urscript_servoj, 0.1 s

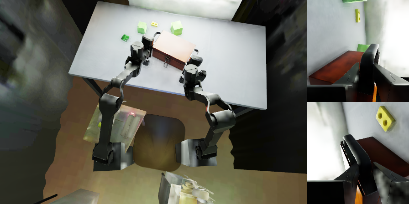R joints 10 109 47 39 21 109, 491 -222 84, 91 -20 -35, -30 24 -92, 16. L joints -20 140 99 23 9 -86, 621 -7 84, 83 -47 -32, 27 -17 95, 16. Camera 1 8 902, 30 -1 -95, -4 -100 0
servoj([0.1815, 1.9023, 0.8277, 0.6866, 0.3716, 1.8958]) # right
rq_move(208) # right
servoj([-0.3558, 2.4428, 1.7207, 0.3959, 0.1537, -1.5031]) # left
rq_move(208) # left

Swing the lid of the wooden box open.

servoj([0.1636, 1.9090, 0.8360, 0.6935, 0.3031, 1.8481]) # right
rq_move(255) # right
servoj([-0.3708, 2.3571, 1.5565, 0.4784, 0.0434, -1.5477]) # left
rq_move(255) # left
